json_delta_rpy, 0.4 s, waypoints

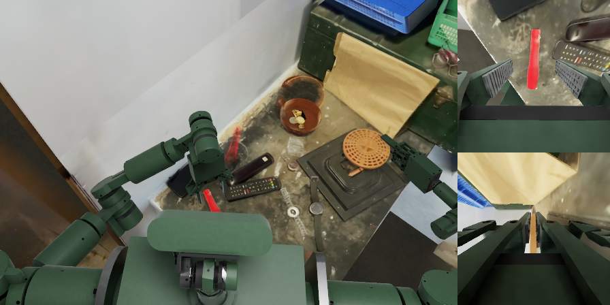R 622 -536 87, 86 46 -22, -18 -13 -98, 8. L 379 48 94, -8 -4 -100, 49 -87 0, 73. Camera -123 -34 1145, 53 3 -85, 5 -100 0

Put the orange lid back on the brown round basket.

{"right": {"position": {"x": 113.1, "y": 93.5, "z": -1.1}, "rotation": {"roll": -0.2, "pitch": -1.1, "yaw": -4.6}, "grip": 0.02}, "left": {"position": {"x": 0.1, "y": -0.1, "z": 0.0}, "grip": 0.88}}
